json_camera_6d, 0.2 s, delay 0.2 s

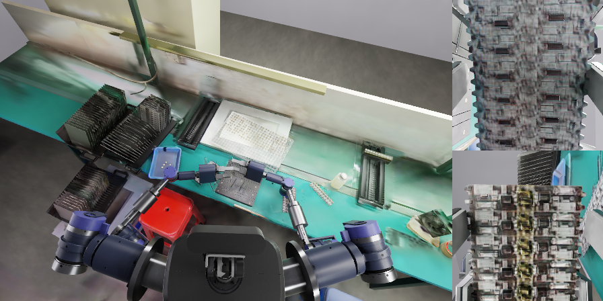R 42 79 1311, -94 -30 18, -1 54 84, 76. L 21 118 1284, 99 -6 15, 9 -53 -84, 76. Camera 1272, 2 -54 -84
{"right": {"position": [0.042, 0.079, 1.311], "rotation": [0.352, -0.785, 0.510, -0.015, 0.540, 0.842], "gripper": 0.076}, "left": {"position": [0.021, 0.118, 1.284], "rotation": [-0.132, -0.844, 0.520, 0.091, -0.533, -0.841], "gripper": 0.076}}

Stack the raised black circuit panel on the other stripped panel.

{"right": {"position": [0.042, 0.079, 1.311], "rotation": [0.352, -0.785, 0.510, -0.015, 0.540, 0.842], "gripper": 0.062}, "left": {"position": [0.021, 0.118, 1.284], "rotation": [-0.133, -0.842, 0.523, 0.091, -0.536, -0.839], "gripper": 0.090}}
